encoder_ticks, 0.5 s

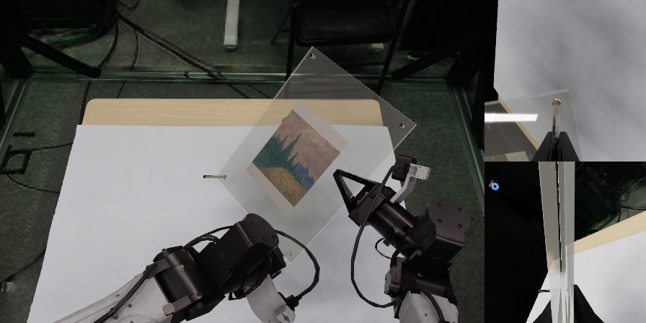R joints -17 63 26 28 -54 42, 328 -186 225, 79 61 -9, 35 -55 -76, 5. L joints -56 75 54 -28 0 96, 204 -70 155, 36 -55 -75, -34 67 -66, 5. Camera -4 -15 849, 50 1 -86, 0 -100 -1
1859,2760,2343,2369,1434,2530,5,1412,2905,2666,1732,2053,3137,5

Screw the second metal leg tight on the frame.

1859,2759,2345,2368,1424,2533,0,1414,2910,2662,1742,2057,3179,41
